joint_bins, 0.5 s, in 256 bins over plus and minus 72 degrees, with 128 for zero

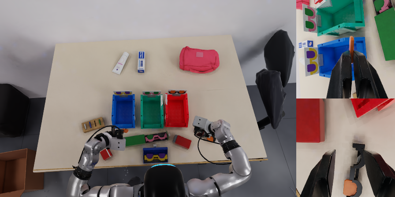R joints -68 -83 63 4 38 31 63, 284 -214 70, 12 39 -91, 93 -37 -3, 35. L joints -11 68 19 -34 -8 11 -64, 256 157 167, 52 -56 -65, -74 8 -67, 4. Camera 33 38 1035, 41 0 -91, 0 -100 0

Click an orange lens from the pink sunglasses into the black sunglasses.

135 121 130 135 128 119 127 111 128 128 128 128 128 128 128 0
